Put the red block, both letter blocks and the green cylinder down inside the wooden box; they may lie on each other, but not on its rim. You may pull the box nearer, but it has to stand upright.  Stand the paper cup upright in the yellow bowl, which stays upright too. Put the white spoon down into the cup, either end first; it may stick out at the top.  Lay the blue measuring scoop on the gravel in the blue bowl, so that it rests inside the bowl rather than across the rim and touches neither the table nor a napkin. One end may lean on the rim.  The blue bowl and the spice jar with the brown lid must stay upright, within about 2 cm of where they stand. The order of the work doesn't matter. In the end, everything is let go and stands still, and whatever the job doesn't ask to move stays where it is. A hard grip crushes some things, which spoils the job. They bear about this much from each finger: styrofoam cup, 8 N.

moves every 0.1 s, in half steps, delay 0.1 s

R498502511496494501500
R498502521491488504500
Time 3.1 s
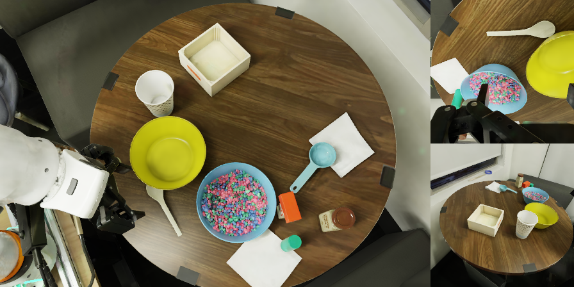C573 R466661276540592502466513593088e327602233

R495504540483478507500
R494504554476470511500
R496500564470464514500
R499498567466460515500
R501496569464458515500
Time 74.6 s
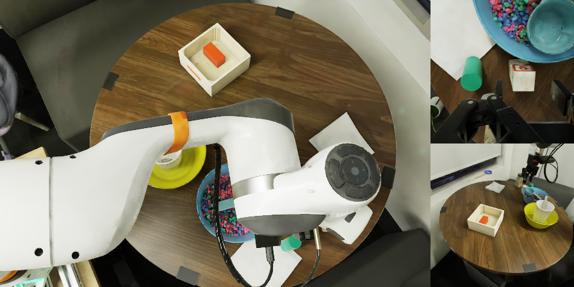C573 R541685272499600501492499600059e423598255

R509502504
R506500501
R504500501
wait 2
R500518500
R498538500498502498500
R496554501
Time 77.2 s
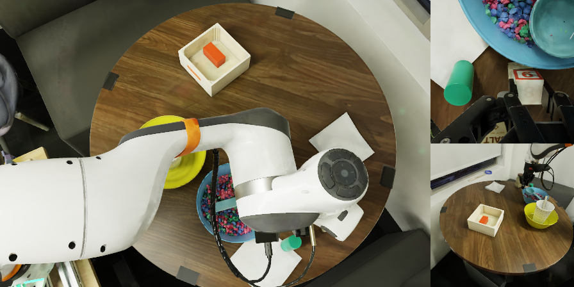C573 R542696274500600501494499600030e427600256

R497428494
R497424494
R501428496
R501450496
R503472495
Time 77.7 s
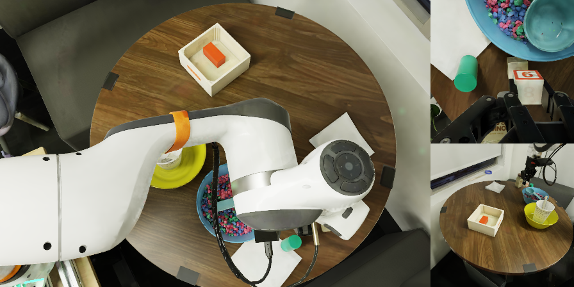C573 R542687274501600500494500600030e424598256

R503484495
R504490497
R504490497
R504490497
R504490497
R504490497
R506490497
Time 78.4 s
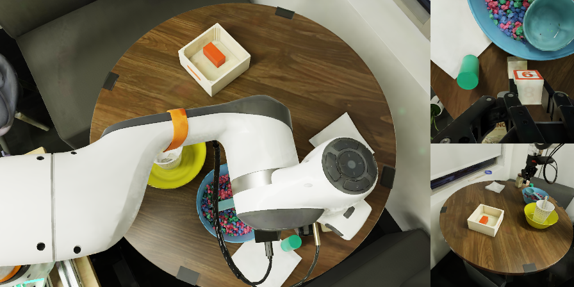C573 R541685273501600500494500600030e423598256

R508494498
R508498498
R506502501
R504504501
hold
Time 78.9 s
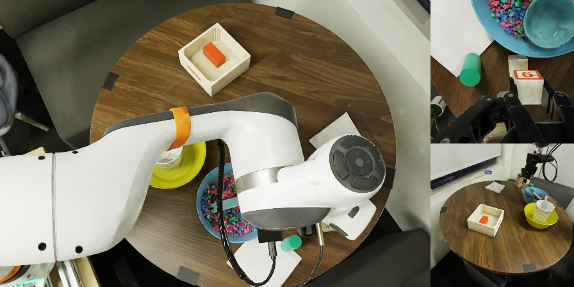C573 R542684273500600500494500600030e424598256

hold
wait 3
R489490518502496500490
R481480536502492500490
R468470557502488500490
R457462573500484500490
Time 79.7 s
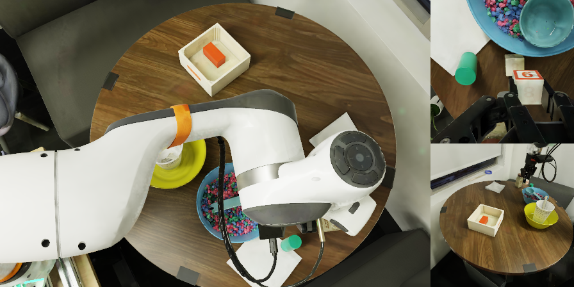C573 R542684276500600500492500600030e424598257

R450460579500484500490
R446462580500482498490
R445470576500484498490
R441478575500484500490
R439486573500484500490
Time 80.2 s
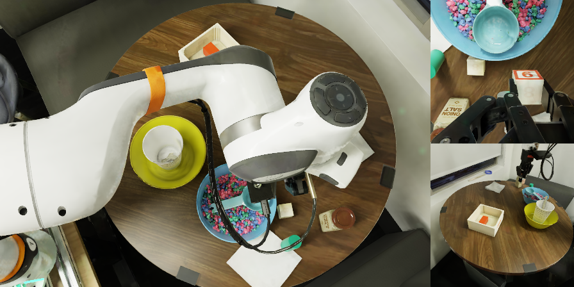C573 R536677292500600500481500598030e421596260

R439492573500484500490
R439496573500484500490
R437498573500484500490
R437500573500484500490
R439500575500486498490
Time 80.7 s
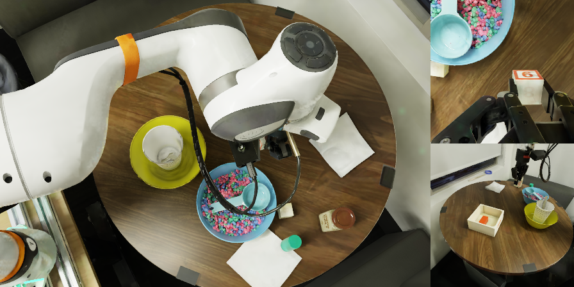C573 R528675308499600501471499596030e417595263

R441500575498486498490
R441500575500486498490
R443502574500484498490
R443502572500484498490
R445502572500484498490
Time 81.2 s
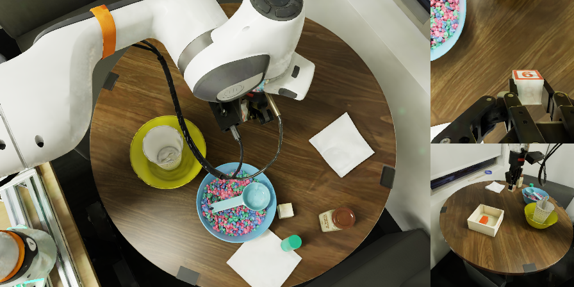C573 R519675325499600500461499592030e415594267

R445502574500484498490
R447502573500486498490
R447502575500486498490
R450502577500484498490
R452504579500484498490
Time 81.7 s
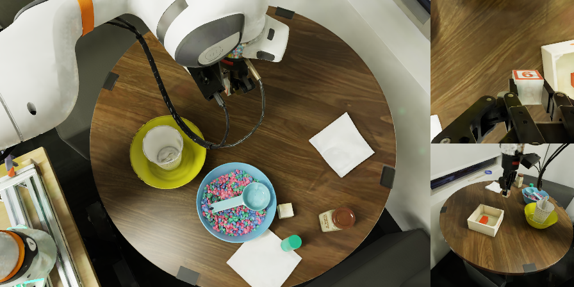C573 R509675342500600500451500587030e413594270

R456504580500484500490
R459504583500484500490
R463506584502486500490
R464508586500486500490
R465522582500486500490
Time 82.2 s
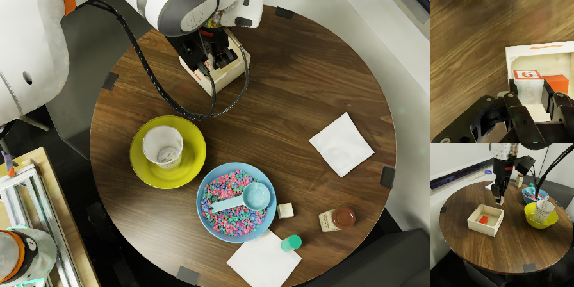C573 R500675355500600500443500582030e413595274

R467534580500486500490
R475556562500488500490
R487574547502492500490
R495586529
R497594517
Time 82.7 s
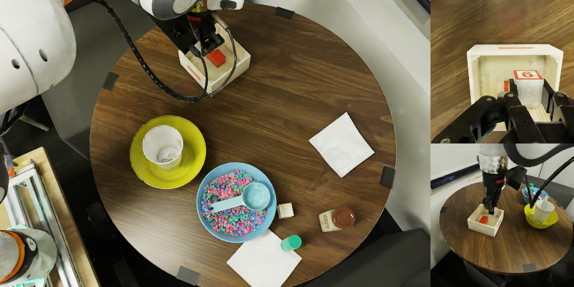C573 R494683367499600498436501577030e415599279

R495590507
R494584503
R496564501
R498548500
R498530500505500495514
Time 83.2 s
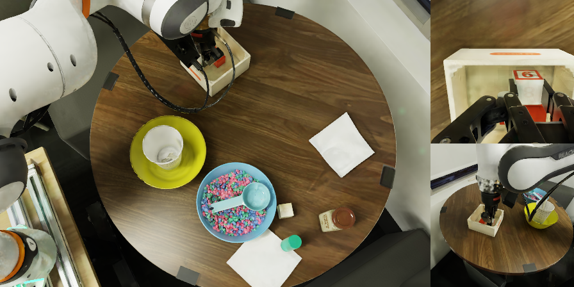C573 R494699368498600498436500577030e418602282

R500518498505500495510
R500494498503500495510
R500474498
R500438498
R500406498
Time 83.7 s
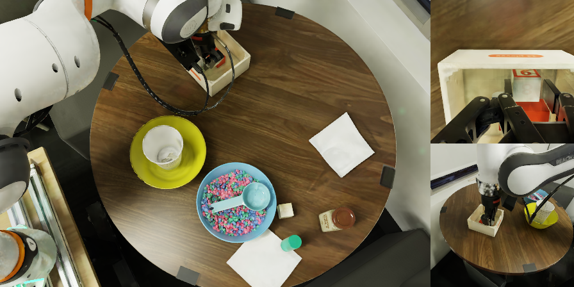C573 R494700369499600499436500576040e418602282

R501384484
R503374473
R502394467
R504420467
R499456476505498505500
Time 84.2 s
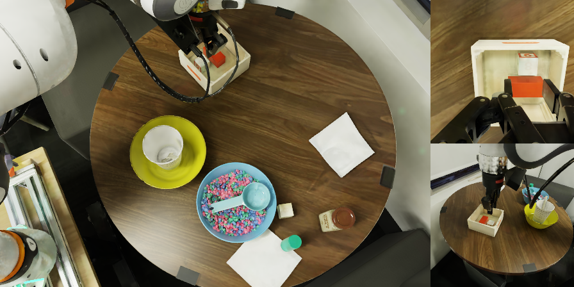C573 R496680366502600498437503577040e415598279

R493482487505498505500
R491496496505496507500
R488500500505496505500
R488500500505496505500
R488498500505496505500
R488498500505496505500
R488498500505496505500
R488498500505496505500
R488498500505496505500
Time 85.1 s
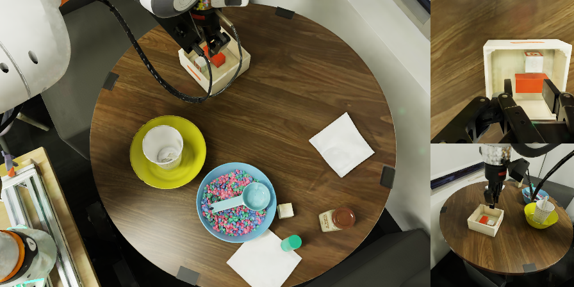C573 R497677363502600498437503578040e414597278

R490498500505498505500
R493498497
R495498495
R495500495
R495500497
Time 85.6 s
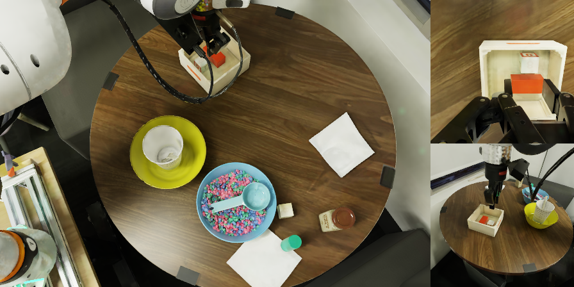C573 R497676364500600500436500577040e414597277

R495500497
R495500497
R495500497
R495500497
R495500497
R495500495
R495500495
R497500496
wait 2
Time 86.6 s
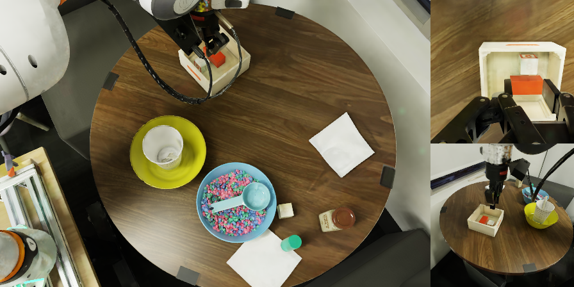C573 R496676363500600500436500577040e413597277

hold
R508502478500504498518
R516502458500510498518
R528502435500516498516
R536502424502522498507
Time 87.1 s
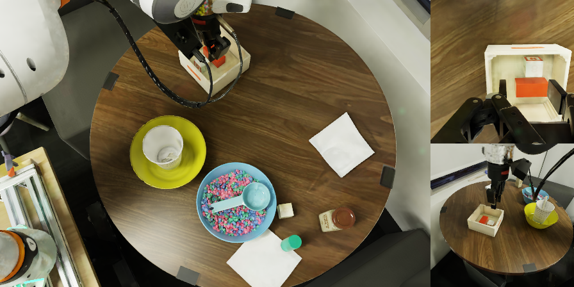C573 R498677358499600499439500579059e413596275

R539504419502524498500
R539506419504526497500
R538506421503526495500
R536506424503526495500
R537506426501528496500
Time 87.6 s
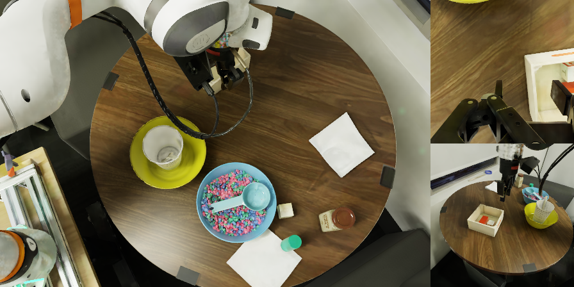C573 R505677343498600499449500586059e411593271

R537506426501528496500
R537506428503528495500
R539506427503528495500
R539506427503528495500
R541506427501528496500
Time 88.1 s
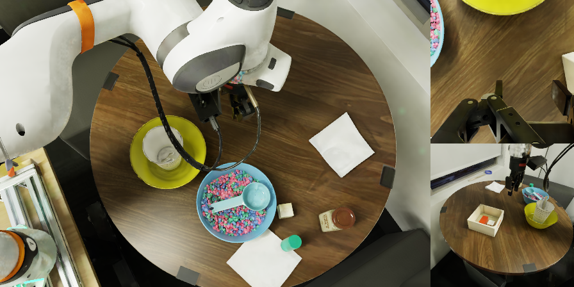C573 R511678326498600499463500593059e410592266

R541506427501528494500
R541508429501528494500
R541508429501528494500
R541506429501528496500
R543506429501528496500
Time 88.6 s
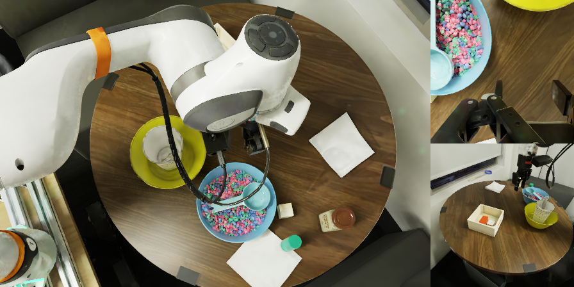C573 R518679309498600499478500597059e411591262

R545506428501528496500
R545506428501528496500
R548508430501528496500
R550510429501528496500
R552510431501528494500
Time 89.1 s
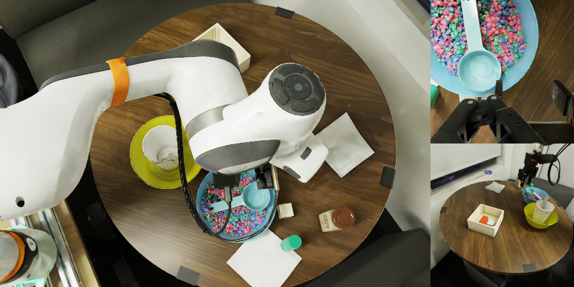C573 R524679292498600500493500600059e412591259

R556512430501528494500
R558512432501526496500
R560514431499526496500
R564514433499528496500
R568516432499528496500
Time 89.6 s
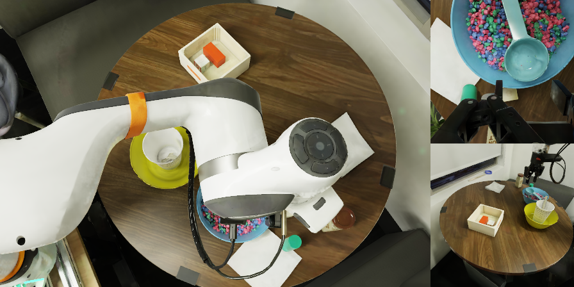C573 R529679275498600500508500600059e413592256

R569518436499526496500
R561516458499520496500
R557518467499518496500
R554520473499518496500
R550520476499516496500
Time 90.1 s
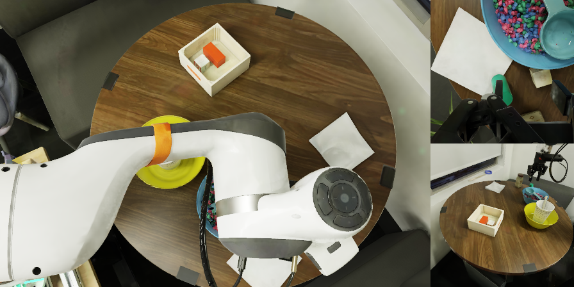C573 R535682262498600500522500598059e418594254

R550518476499516496500
R544514485499512496500
R543514490499510496500
R542514494497510496500
R540516494497510496500
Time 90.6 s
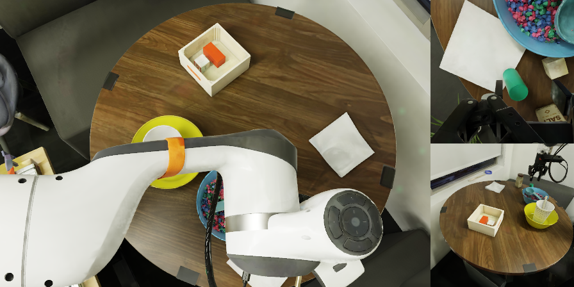C573 R537683257498600501527500596059e420595253

R539516492497508496500
R539516492499508496500
R541516490499508496500
R538514495499508496500
R536512499497506496500
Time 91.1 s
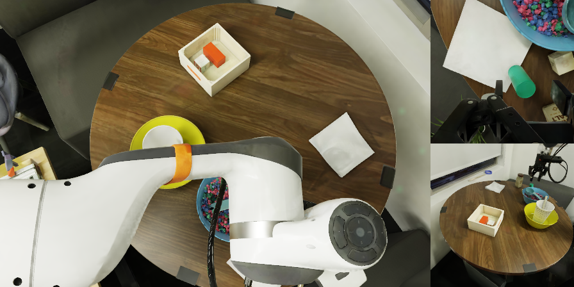C573 R539685255498600501530500595059e421596253

R534510506497506496500
R534508508497504496500
R532508508497504496500
R532508508
R530508508
R530508508
R530508508
R530508508
R530508508
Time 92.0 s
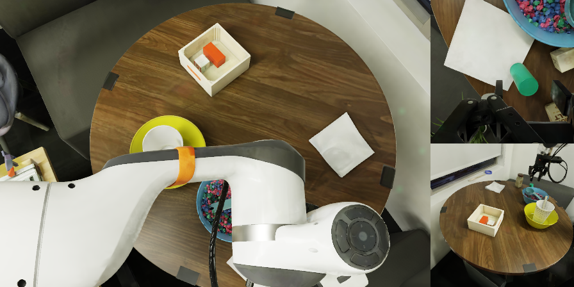C573 R540685254498600501531500595059e422597253

R526508507
R520508506
R511504502
R506500499
R504498497
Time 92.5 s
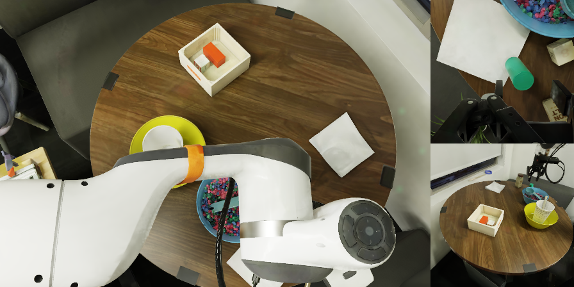C573 R543686255499600501532500595059e425598253

hold
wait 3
R498518498
R494536499
R494554499
R489564498
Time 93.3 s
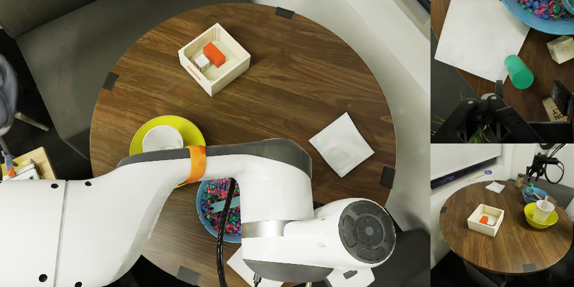C573 R544688255500600501532500595059e425599253

R487558498
R485546499
R486526501500500500460
R486512501500500500460
R486504501500500500460
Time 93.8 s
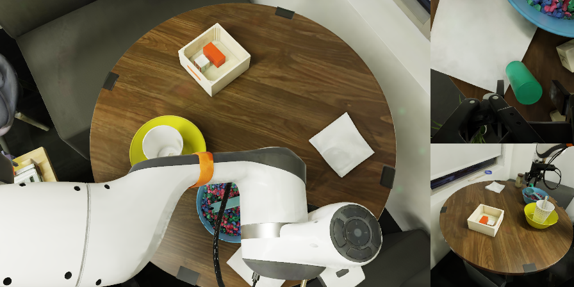C573 R544697255500600500532500595052e428601253

R486502501500500500460
R486502501500500500462
R488500500500500500471
R488500500500500500472
R488500500500500500472
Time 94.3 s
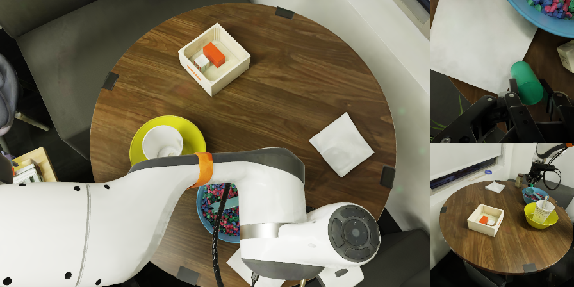C573 R544698255500600500533500595029e427600253

R488500500
R490500500
R490500500
R490500500
R492476500
R492452500
R494414499
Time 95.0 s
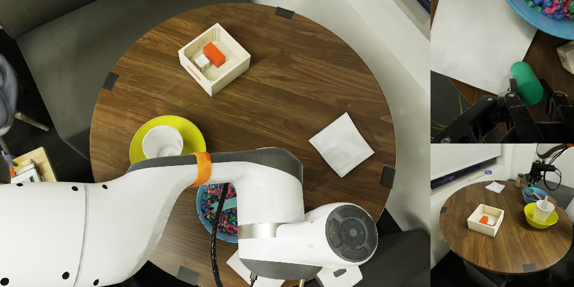C573 R544697255501600500533500595029e427600253

R494380499
R494378499
R495392497
R495432497
R497466494497498507490
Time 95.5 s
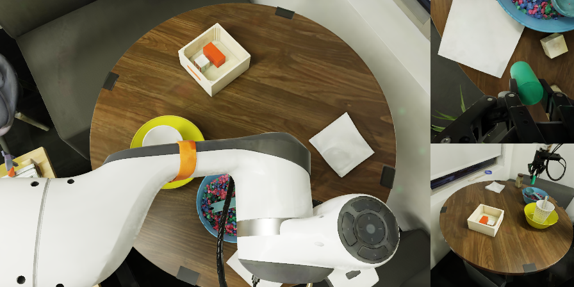C573 R544680256503600501533498595029e423597253

R497488494497498507490
R497494493497500507490
R499496494497500507490
R499494494497500507490
R499494494
R499494494
R501494494
R501494494
R501494494
R501494494
R501494494
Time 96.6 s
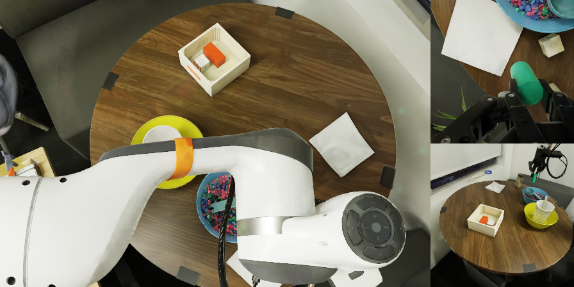C573 R543677256502600501533499594029e422597253

R503494495
R503498495
R504500497
hold
hold
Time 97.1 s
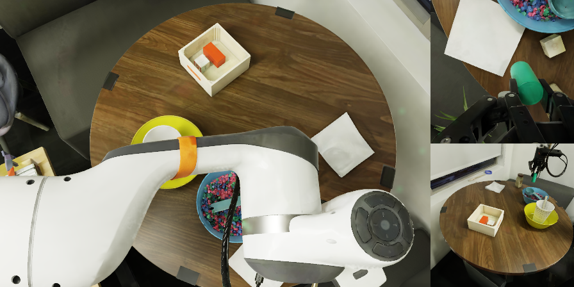C573 R543677256500600500533500595029e424597253

hold
hold
hold
hold
hold
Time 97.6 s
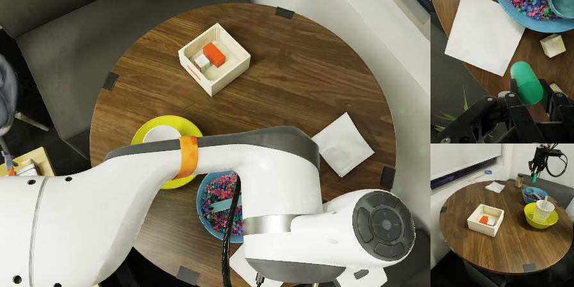C573 R543677255499600500533500594029e424598253

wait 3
R491490518500502500490
R485482538500504500490
R475474562500508498490
R467466580500510498490
R458464590500512498490
R452466589500514500490
R448474588500514500490
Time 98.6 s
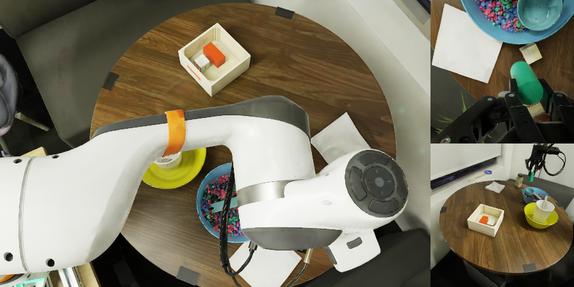C573 R541672269500600500539500592029e421596256

R445482584500514500490
R445488584500514500490
R443492582500514500490
R443496582500512500490
R443498582500512500490
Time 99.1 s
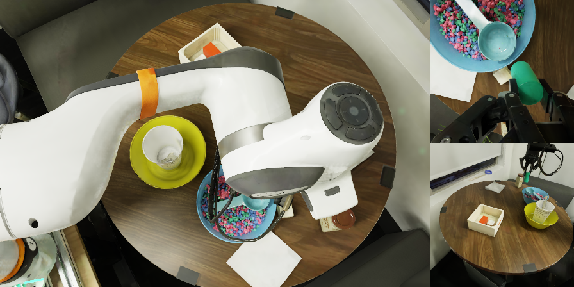C573 R535669284500600500546500589029e418595259

R443500584500512500490
R443500584500514500490
R443502582500514498490
R445502582500514498490
R445500582500514498490
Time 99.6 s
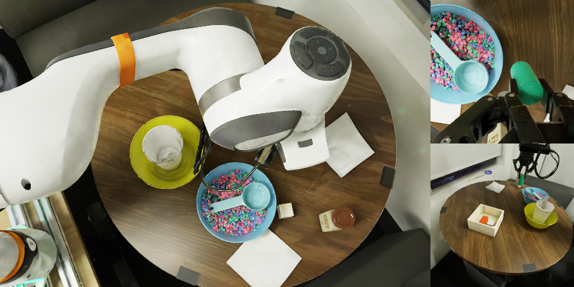C573 R529669301499600500554501584029e415594263

R446500582502512498490
R448500581502512498490
R448502581502514498490
R450502581500514498490
R451502583500514498490
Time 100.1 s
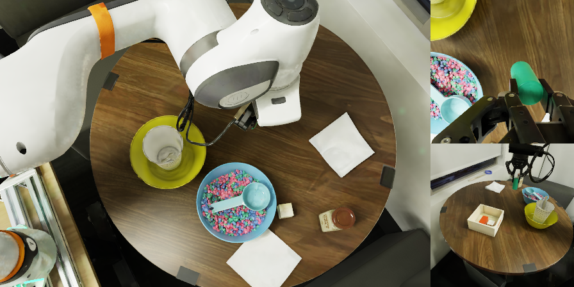C573 R521669318499600500561501579029e413593266

R453502584500512498490
R455502584502512498490
R459502585502514498490
R464502586502514498490
R466502590500514498490
